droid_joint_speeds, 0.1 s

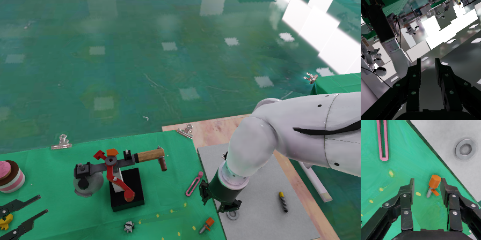R joints 109 -66 -126 60 102 51 -14, 434 -247 81, 7 -1 -100, -66 -75 -4, 40. L joints -64 22 96 -68 -26 70 -93, 391 131 373, 50 -86 -9, 79 41 45, 22. Camera 220 -48 763, 63 -19 -75, -20 -98 7

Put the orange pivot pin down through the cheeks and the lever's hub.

[-0.09, 0.01, 0.15, -0.44, 0.38, 0.28, 0.07, 0.58, 0.00, 0.00, 0.00, 0.00, 0.00, 0.00, 0.00, 0.77]
